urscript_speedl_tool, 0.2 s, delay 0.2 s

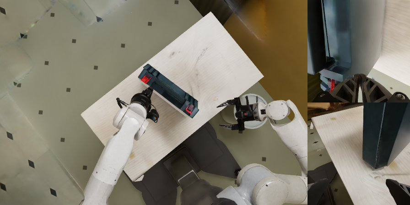R 312 1129 0, -78 62 -11, -14 0 99, 82. L -36 1004 98, 16 87 46, -53 47 -70, 0. Camera 1272, 0 100 6, 100 0 0

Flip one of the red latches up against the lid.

speedl(in_tool([0.000, 0.000, 0.000, 0.00, 0.00, 0.00]), a=5) # right
rq_move(1) # right
speedl(in_tool([0.001, -0.118, -0.015, 0.00, 0.01, 0.01]), a=5) # left
rq_move(255) # left
